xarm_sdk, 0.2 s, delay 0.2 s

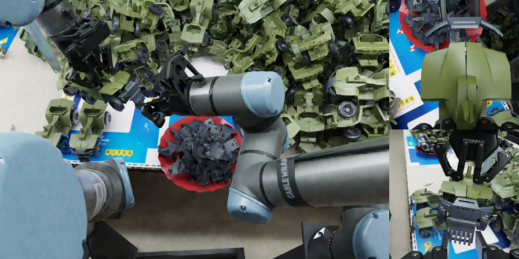R 257 159 236, 26 82 -50, 96 -25 10, 35. L 299 266 219, -14 -32 -94, -92 39 0, 19. Camera -118 -10 731, 53 7 -85, 12 -99 -1
right.set_servo_cartesian([257.4, 158.7, 235.6, 169.0, -59.1, 85.0])
right.set_gripper_position(338)
left.set_servo_cartesian([298.7, 266.0, 219.0, 179.8, -20.1, -112.8])
left.set_gripper_position(183)

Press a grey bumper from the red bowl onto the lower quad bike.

right.set_servo_cartesian([259.9, 166.0, 233.5, 169.0, -59.2, 84.8])
right.set_gripper_position(0)
left.set_servo_cartesian([298.7, 266.0, 219.0, 179.8, -20.0, -112.9])
left.set_gripper_position(1)
